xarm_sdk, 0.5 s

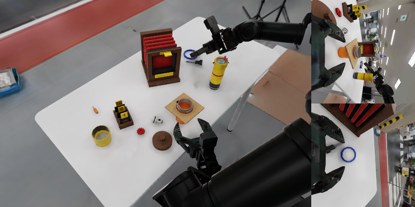R 620 -303 34, 70 -7 -71, -9 -100 0, 92. L 355 80 49, 84 -52 -14, -53 -85 0, 83. Camera 73 535 789, 45 -44 -77, -70 -71 0
right.set_servo_cartesian([620.4, -302.9, 34.2, 179.7, -44.6, -5.0])
right.set_gripper_position(842)
left.set_servo_cartesian([354.8, 80.0, 49.2, -178.2, -82.2, -33.7])
left.set_gripper_position(756)

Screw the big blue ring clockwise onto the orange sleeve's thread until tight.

right.set_servo_cartesian([638.1, -305.6, 18.2, 179.4, -44.8, -5.1])
right.set_gripper_position(844)
left.set_servo_cartesian([356.2, 79.3, 50.0, -178.4, -82.4, -33.5])
left.set_gripper_position(745)
